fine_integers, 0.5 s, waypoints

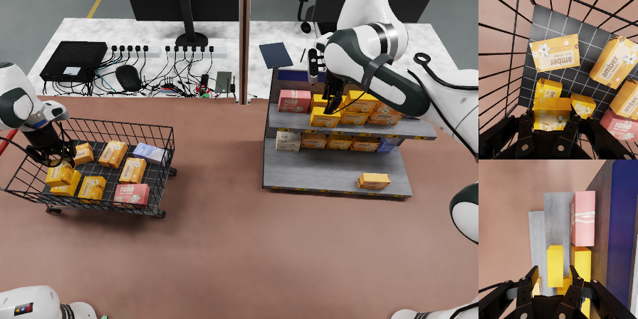R 629 -264 358, 2 0 -100, 100 -6 2, 61. L 457 612 223, -23 -3 -97, 21 -98 -3, 58. Camera -6 10 1011, 54 1 -84, 2 -100 0
62872,-26406,35766,22836,21437,226,6085,45659,61238,22342,-31013,-3377,3690,5789

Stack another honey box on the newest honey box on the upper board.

62996,-26171,35472,22859,21779,134,6122,45162,58178,23752,-31230,-5215,4186,1746
